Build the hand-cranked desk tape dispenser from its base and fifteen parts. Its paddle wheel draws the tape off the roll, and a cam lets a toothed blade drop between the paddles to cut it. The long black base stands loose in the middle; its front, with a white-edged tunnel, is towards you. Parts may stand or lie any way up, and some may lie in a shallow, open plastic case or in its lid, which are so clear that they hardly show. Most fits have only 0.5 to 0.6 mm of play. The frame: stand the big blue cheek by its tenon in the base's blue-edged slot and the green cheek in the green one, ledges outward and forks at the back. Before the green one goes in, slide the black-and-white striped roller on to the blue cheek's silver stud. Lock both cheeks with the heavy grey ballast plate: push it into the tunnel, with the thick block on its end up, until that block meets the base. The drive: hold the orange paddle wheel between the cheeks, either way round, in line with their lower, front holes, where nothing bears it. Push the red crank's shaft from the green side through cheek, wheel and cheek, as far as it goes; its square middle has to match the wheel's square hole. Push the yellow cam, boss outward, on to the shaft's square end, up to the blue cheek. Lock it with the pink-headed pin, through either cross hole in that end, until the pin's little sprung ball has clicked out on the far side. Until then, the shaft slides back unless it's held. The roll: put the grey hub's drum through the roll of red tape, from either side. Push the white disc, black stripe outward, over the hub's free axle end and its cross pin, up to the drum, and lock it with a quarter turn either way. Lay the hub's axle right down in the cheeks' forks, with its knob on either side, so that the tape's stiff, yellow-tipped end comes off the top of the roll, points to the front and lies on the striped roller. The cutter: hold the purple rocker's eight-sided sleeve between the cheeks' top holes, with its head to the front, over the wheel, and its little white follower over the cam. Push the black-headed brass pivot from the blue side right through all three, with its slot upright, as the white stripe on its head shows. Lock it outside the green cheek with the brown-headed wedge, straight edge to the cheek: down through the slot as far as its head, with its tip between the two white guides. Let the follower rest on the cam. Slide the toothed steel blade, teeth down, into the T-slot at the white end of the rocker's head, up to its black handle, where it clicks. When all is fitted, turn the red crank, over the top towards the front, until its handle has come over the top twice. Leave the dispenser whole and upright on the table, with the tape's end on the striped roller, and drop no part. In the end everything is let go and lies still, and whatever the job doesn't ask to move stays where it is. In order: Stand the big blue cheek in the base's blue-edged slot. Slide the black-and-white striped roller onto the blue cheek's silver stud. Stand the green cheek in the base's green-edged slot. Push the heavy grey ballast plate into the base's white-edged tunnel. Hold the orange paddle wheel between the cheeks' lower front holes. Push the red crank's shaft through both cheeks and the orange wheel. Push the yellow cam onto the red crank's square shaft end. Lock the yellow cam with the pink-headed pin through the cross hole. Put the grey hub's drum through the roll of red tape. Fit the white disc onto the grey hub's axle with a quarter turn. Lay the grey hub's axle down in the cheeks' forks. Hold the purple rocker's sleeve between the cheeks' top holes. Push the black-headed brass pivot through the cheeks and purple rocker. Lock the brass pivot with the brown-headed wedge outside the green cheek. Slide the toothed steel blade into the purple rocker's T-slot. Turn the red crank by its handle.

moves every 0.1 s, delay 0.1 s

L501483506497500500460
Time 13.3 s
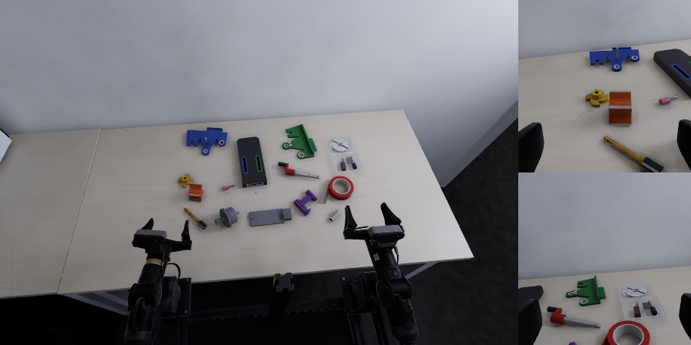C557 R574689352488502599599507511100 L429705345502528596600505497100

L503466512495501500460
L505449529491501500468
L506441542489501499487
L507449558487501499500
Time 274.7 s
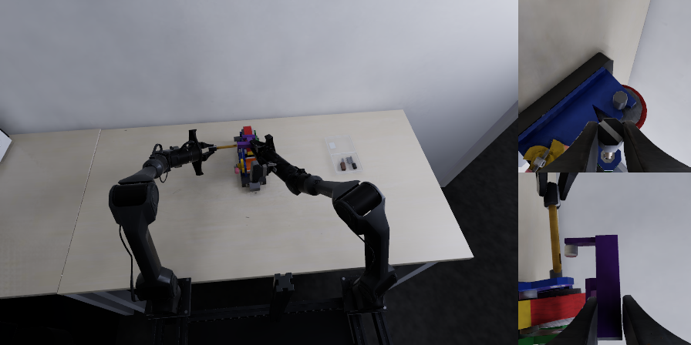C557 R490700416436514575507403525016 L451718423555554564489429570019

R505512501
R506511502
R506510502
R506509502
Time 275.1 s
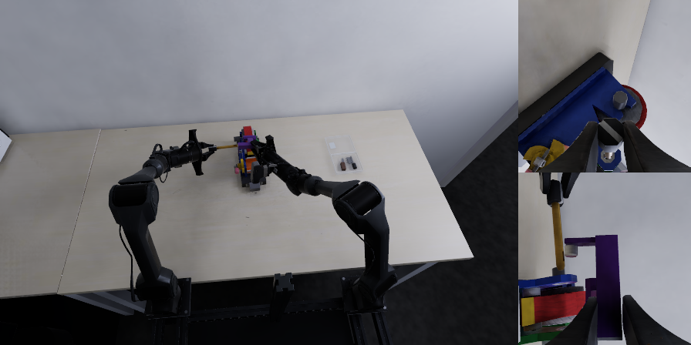C557 R491701417436515576507403525016 L451718423555554564489429570019

R505510501
R503511501
R502511501
R502511501
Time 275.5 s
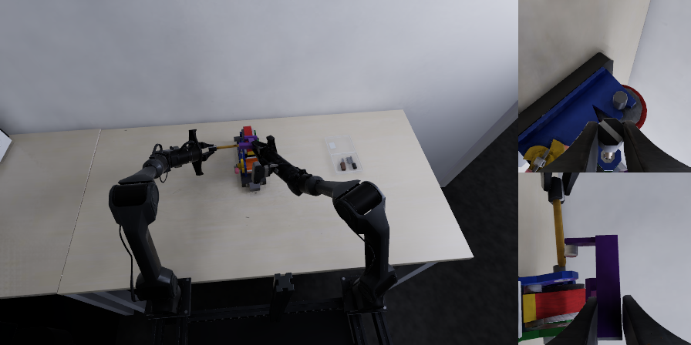C557 R491701417436515576507403525016 L451718423555554564489429570019

R502513501
R502514501
R501515501499500497490
R499515500499500495490
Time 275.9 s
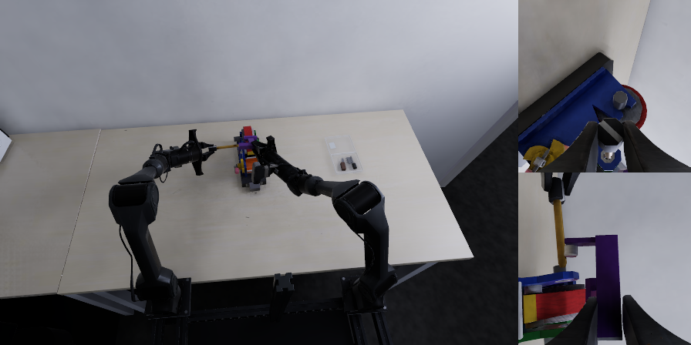C557 R491702417436515575507403525016 L451718423555554564489429570019

R498514500499500493490
R497514500499500492490
R497515500498500492490
R496513500499500493490
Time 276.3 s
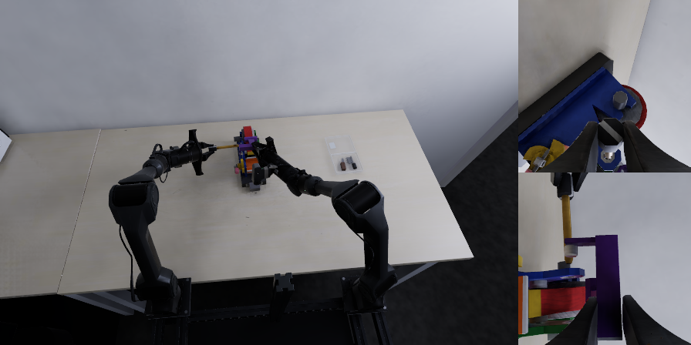C557 R491703417437517576502403523016 L451718423555554564489429570019

R497513500498500494490
R498512500498501496490
R498512500497501497490
R499512500497501498490
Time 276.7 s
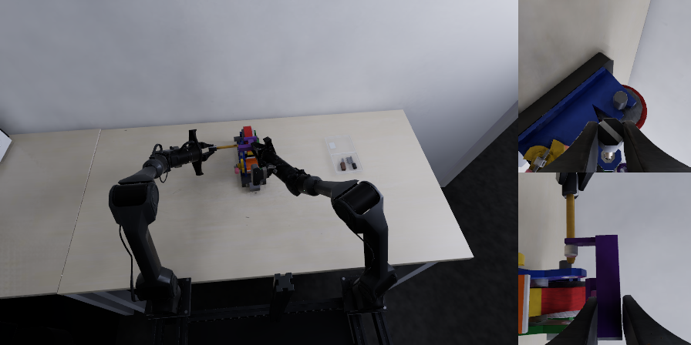C557 R490704417437518576499402522016 L451718423555554564489429570019

R499512500497500498490
R499511500497500498490
R499510500497500498490
R500510499497500498490
